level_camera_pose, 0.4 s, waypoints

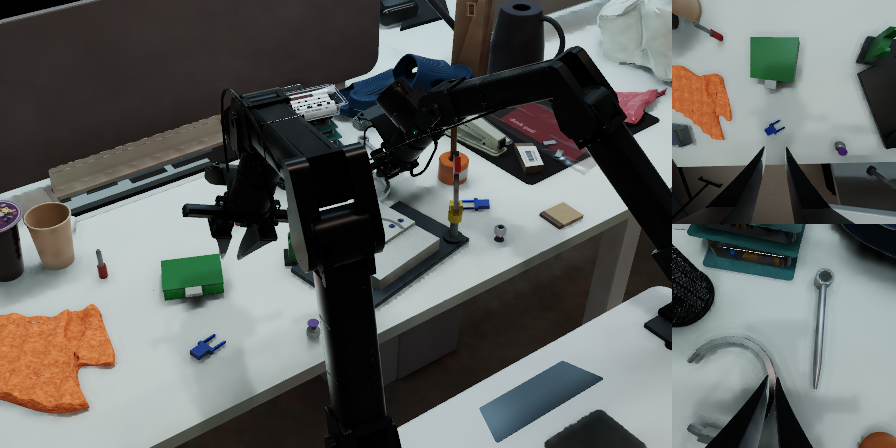R 82 899 1354, -36 82 44, 77 0 64, 7. L -153 776 965, -32 94 7, 91 29 30, 23. Camera 918, 0 60 80, 100 0 0
R521725588464582544577500564007 L462694491468594507591529530023

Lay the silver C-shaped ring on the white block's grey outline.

R517712579445583513566533568000 L469683502471588538562487577022
